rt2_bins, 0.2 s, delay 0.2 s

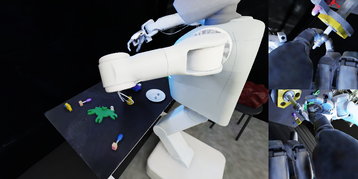R 521 -56 273, -25 53 -81, -94 -34 6, 42, tips -51 -68 202, -48 -121 203, -26 -75 100, -5 -78 93, 13 -85 83. L 482 42 182, 20 -83 -52, 98 20 6, 13, tips -40 84 193, -40 106 194, -25 77 99, -4 79 94, 15 84 84. Camera -80 660 622, 51 -60 -62, -77 -64 0

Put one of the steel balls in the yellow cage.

0 128 128 128 128 128 128 137 128 128 128 128 128 128 128 128 128 128 128 128 128 128 128 128 129 128 128 128 128 255 128 128 128 128 128 128 128 128 128 128 128 128 128 128 128
